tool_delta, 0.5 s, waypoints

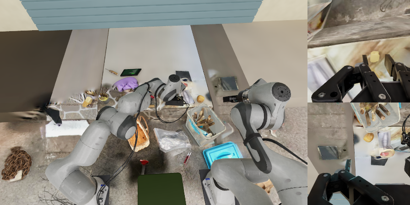R 423 781 511, -4 88 48, -100 -2 -5, 87. L 153 1151 729, 9 99 10, -99 8 12, 34. Camera 1178, -1 84 54, 100 1 0

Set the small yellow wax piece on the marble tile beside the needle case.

L499494431500500500499
